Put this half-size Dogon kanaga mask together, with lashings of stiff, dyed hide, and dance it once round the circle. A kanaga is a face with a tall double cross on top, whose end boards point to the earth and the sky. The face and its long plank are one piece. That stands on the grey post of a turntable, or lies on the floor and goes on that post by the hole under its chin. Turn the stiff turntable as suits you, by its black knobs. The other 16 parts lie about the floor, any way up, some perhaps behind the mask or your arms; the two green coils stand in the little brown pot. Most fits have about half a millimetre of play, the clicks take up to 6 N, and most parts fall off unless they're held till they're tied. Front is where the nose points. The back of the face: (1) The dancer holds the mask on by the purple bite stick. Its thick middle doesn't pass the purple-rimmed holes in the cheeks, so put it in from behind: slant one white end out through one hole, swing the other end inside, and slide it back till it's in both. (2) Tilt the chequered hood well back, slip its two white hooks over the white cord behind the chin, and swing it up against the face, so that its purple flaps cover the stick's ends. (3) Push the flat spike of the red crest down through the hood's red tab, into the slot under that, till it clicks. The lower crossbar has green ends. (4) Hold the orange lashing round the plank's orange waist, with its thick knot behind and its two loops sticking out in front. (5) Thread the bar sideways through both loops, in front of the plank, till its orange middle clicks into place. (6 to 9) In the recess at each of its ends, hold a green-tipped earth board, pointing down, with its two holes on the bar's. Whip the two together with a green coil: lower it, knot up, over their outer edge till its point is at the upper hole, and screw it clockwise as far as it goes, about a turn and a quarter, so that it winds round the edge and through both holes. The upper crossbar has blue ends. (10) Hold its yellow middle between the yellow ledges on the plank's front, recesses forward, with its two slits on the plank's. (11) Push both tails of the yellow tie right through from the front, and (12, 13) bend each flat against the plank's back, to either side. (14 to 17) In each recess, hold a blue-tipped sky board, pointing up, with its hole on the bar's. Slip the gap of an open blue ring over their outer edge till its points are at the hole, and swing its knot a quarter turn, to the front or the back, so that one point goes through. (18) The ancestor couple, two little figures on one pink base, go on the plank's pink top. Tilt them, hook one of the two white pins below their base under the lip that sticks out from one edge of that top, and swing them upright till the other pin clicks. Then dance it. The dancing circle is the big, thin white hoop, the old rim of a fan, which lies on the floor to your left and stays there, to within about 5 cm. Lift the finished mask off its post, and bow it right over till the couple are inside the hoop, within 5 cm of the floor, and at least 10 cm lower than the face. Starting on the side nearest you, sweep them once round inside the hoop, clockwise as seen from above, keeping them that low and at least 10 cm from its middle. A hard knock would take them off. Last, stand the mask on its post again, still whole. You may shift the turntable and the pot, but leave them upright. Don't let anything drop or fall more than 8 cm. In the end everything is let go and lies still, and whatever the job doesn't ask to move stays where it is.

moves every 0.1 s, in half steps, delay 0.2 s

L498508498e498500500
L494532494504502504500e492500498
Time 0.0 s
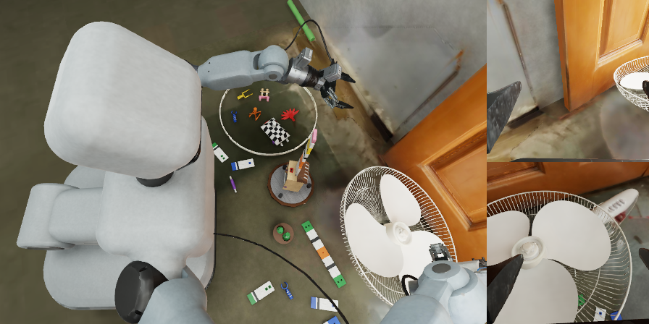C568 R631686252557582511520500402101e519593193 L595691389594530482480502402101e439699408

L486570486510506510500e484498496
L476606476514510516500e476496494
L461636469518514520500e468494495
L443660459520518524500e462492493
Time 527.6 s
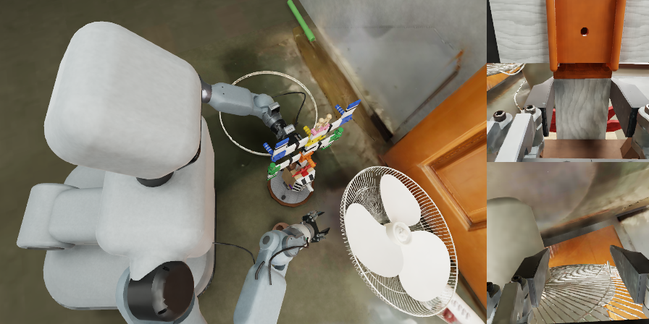C568 R577753298568562539470476592057e495693185 L560742348550494414414500450044e443703404

L504516502
L504514502
L502514502
L500514500
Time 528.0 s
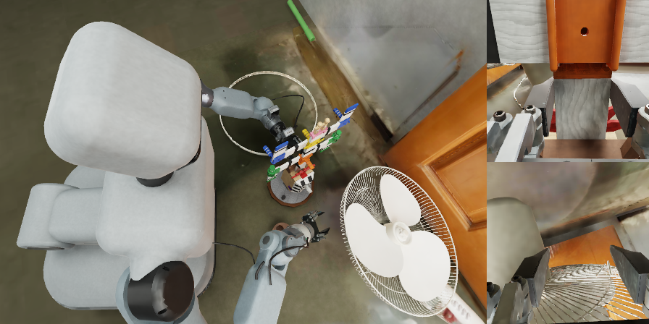C568 R577753298568562539470476592057e495693185 L560746348550494414414500450044e444706401

L500514500
L502510498
L502504498
hold
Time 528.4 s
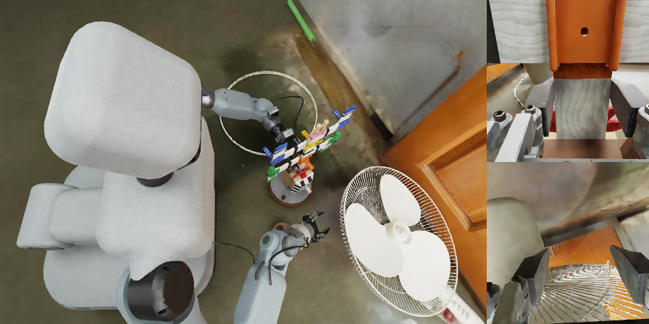C568 R577753298568562539470476592057e495693185 L560749349550494414414500449044e446707400

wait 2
L502504500
L502508500
L502512502
L502512502
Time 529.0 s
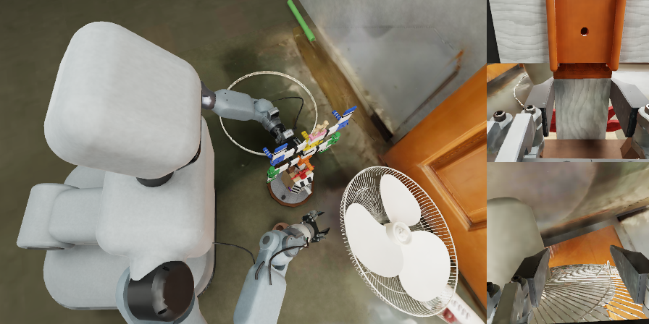C568 R577753298568562539470476592057e495693185 L560750348550494414414500450044e446708399

L502512500
L502512500
L502512500
L502512502
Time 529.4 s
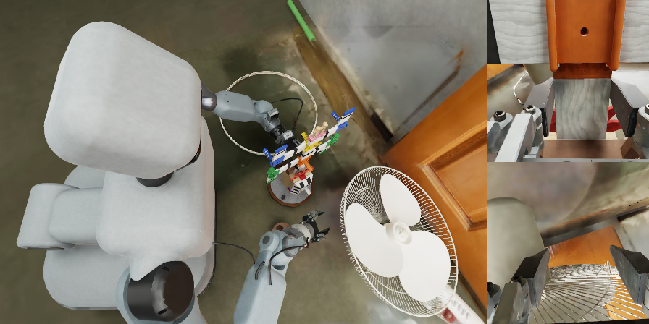C568 R577753298568562539470476592057e495693185 L560753348550494414414500450044e448709398

L500512500
L498512500
L498508500
L498506500
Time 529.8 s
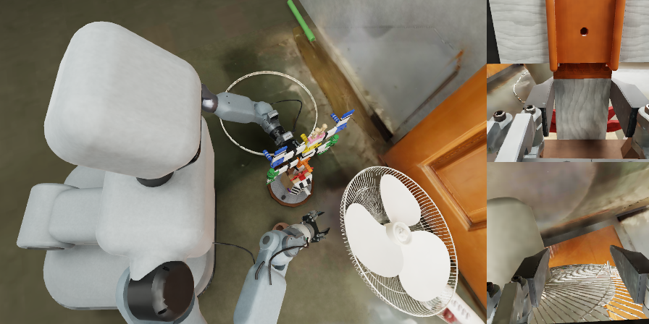C568 R577753298568562539470476592057e495693185 L560755348550494414414500450044e449709397

L498506500
L498506500
L498506500
L500500500
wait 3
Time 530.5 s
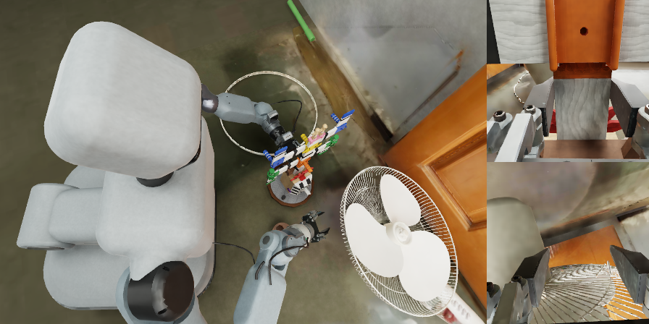C568 R577753298568562539470476592057e495693185 L560755348550493414414500449044e449710397

hold
L498502500500500500520
L498502500500500500520
L498502500500500500517
L498502500500500500505
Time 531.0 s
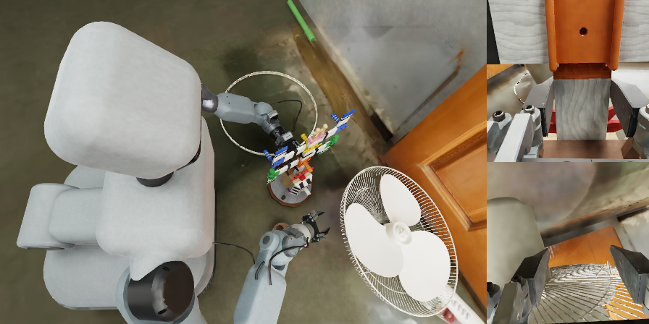C568 R577753298568562539470476592057e495693185 L560755348551493414414500449051e449710397

hold
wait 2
L492502510
L486502520
L477500530
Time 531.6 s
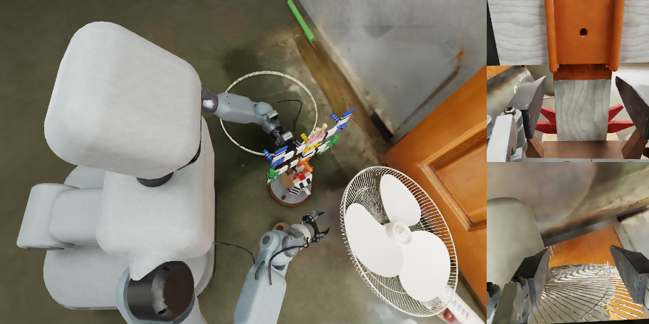C568 R577753298568562539470476592057e495693185 L560754348551493414414501449062e448709397

L469498533
L476500520
L478494510
L476486508
